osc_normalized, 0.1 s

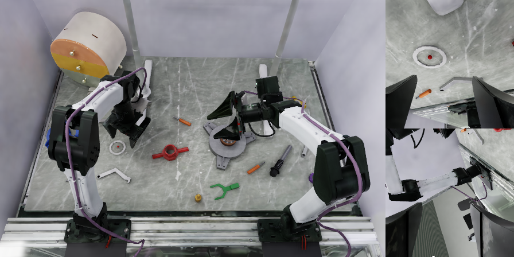R 276 -57 210, 3 94 -35, -39 -31 -87, 69. L 305 252 64, -5 1 -100, -50 -87 2, 81. Camera -175 42 954, 51 -4 -86, -1 -100 4

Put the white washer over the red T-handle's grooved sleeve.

[0.000, 0.000, 0.000, 0.000, 0.000, 0.000, -0.56, 0.006, 0.022, -0.008, 0.000, -0.001, -0.004, -0.81]
